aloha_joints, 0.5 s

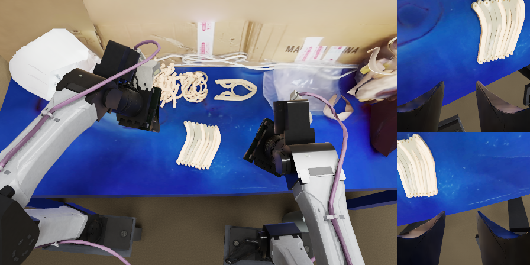R joints 9 59 48 -56 -4 33, 198 -167 130, 38 13 -91, -33 -91 -26, 40. L joints -18 84 64 -51 15 -9, 259 96 126, 23 -35 -91, -23 -93 30, 40. Camera 11 -41 815, 33 2 -94, 8 -100 1
[-0.309, 1.460, 1.115, -0.884, 0.265, -0.162, 0.46, 0.163, 1.025, 0.846, -0.978, -0.064, 0.568, 0.46]

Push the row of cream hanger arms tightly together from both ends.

[-0.297, 1.437, 1.116, -0.892, 0.282, -0.146, 0.46, 0.145, 1.009, 0.848, -0.981, -0.070, 0.542, 0.46]
